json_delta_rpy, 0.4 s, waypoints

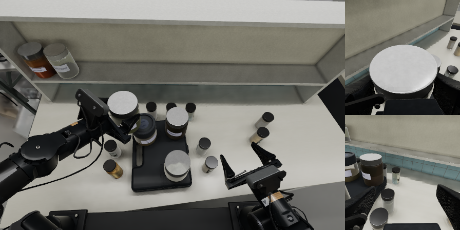R 174 -248 193, 94 28 -19, 31 -94 12, 100. L 286 88 278, 72 -58 -39, -65 -76 -7, 78. Camera 14 -21 694, 51 -5 -86, -5 -100 3

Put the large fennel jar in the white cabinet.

{"left": {"position": {"x": 153.6, "y": -42.6, "z": -26.1}, "rotation": {"roll": -2.8, "pitch": 1.3, "yaw": -7.8}, "grip": 0.37}}
